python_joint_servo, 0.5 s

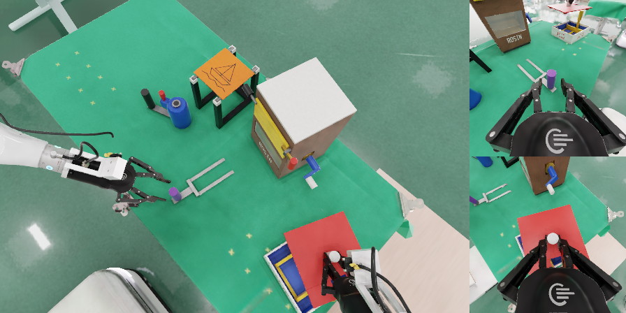R joints 73 -40 -37 68 -95 -72 39, 487 -239 149, 36 45 -82, 78 -63 -1, 24. L joints -31 34 70 -57 -11 51 65, 311 173 74, 51 -70 -50, -81 -58 -1, 46. Camera 307 -105 895, 24 25 -94, 72 -69 0
right.servo_j([1.266, -0.691, -0.647, 1.195, -1.659, -1.248, 0.688])
right.gripper.move(0.024)
left.servo_j([-0.549, 0.585, 1.220, -1.000, -0.185, 0.884, 1.142])
left.gripper.move(0.046)

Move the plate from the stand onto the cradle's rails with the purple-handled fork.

right.servo_j([1.318, -0.768, -0.685, 1.261, -1.859, -1.167, 1.059])
right.gripper.move(0.000)
left.servo_j([-0.600, 0.662, 1.239, -0.957, -0.164, 0.850, 1.119])
left.gripper.move(0.033)
